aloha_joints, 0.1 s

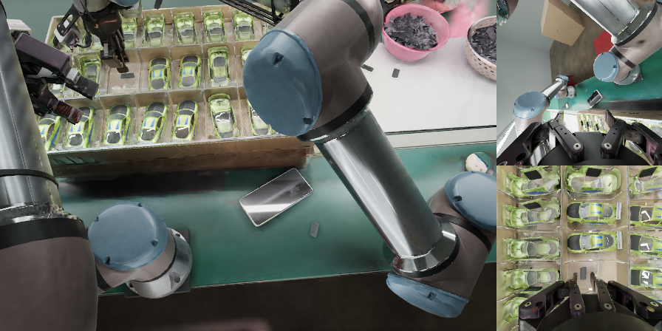R joints 137 -42 47 -94 -90 -42, 456 368 151, -1 -1 -100, -100 2 1, 31. L joints 110 -118 110 -44 -129 51, 143 320 378, -23 -75 -62, 18 59 -79, 87. Camera -196 112 788, 47 -3 -88, -9 -100 -1
[1.915, -2.064, 1.911, -0.764, -2.246, 0.893, 0.99, 2.385, -0.730, 0.820, -1.641, -1.575, -0.728, 0.35]

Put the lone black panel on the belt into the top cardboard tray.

[1.915, -2.064, 1.911, -0.764, -2.246, 0.893, 0.99, 2.342, -0.844, 0.853, -1.571, -1.574, -0.711, 0.35]
